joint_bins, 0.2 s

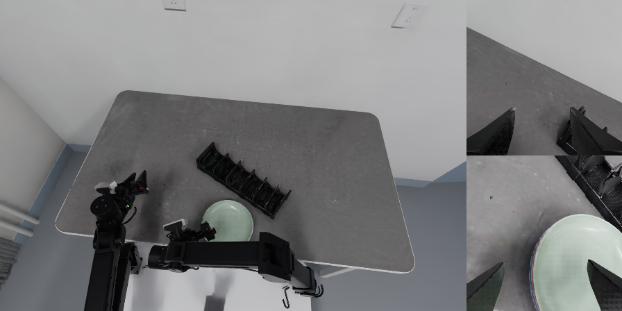R joints 90 118 95 -69 47 64, 127 86 119, 71 -3 -70, 31 -88 35, 69. L joints 16 20 16 -3 20 -27, 262 302 207, 98 -10 -16, -1 -88 48, 44. Camera -93 -43 978, 52 3 -85, 10 -99 2

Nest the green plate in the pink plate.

130 125 142 109 128 131 255 128 127 128 127 128 128 130
